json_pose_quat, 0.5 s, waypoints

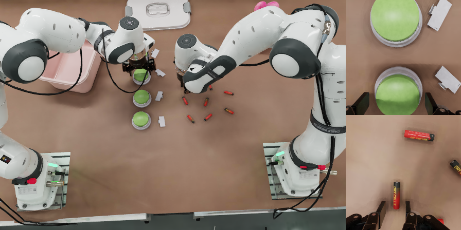R 357 -99 12, 0 0 -100, -94 -35 0, 31. L 432 102 33, -1 0 -100, -1 -100 0, 84. Camera -272 -23 1195, 39 -1 -92, -5 -100 -1
{"right": {"position": [0.357, -0.099, 0.012], "rotation": [0.001, 0.822, -0.569, 0.002], "gripper": 0.031}, "left": {"position": [0.432, 0.102, 0.033], "rotation": [0.001, 1.000, -0.003, -0.003], "gripper": 0.084}}

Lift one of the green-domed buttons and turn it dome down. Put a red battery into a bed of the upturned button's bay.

{"left": {"position": [0.433, 0.101, 0.034], "rotation": [0.001, 1.000, -0.003, -0.002]}}
